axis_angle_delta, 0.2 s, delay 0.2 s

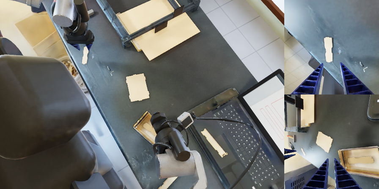R 317 -93 138, 31 61 -73, 2 -77 -64, 16. L 248 355 75, 0 0 -100, 79 -61 0, 40. Camera 159 -212 1043, 17 24 -96, 81 -59 0

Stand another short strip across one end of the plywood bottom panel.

right position: 0.9 -0.6 0.5; rotation: 0.91 -0.18 -0.38 2.9; gripper: 1.6
left position: -0.6 0.9 -0.8; rotation: -0.06 0.09 -0.99 0.8; gripper: 4.0
